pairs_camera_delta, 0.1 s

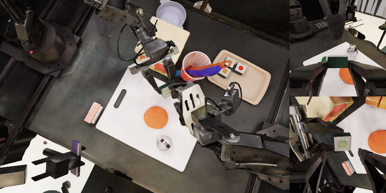R 84 -1 522, -32 -43 84, 33 78 53, 57. L 63 -27 567, 41 89 22, -89 44 -11, 35. Camera 707, 0 -19 -98

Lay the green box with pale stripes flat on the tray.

R: position x=+1 y=-4 z=+2 rotation rx=+0.4 ry=+0.5 rz=+0.1 grip=+1 | L: position x=+4 y=-4 z=-6 rotation rx=-0.3 ry=+0.8 rz=-0.6 grip=-35
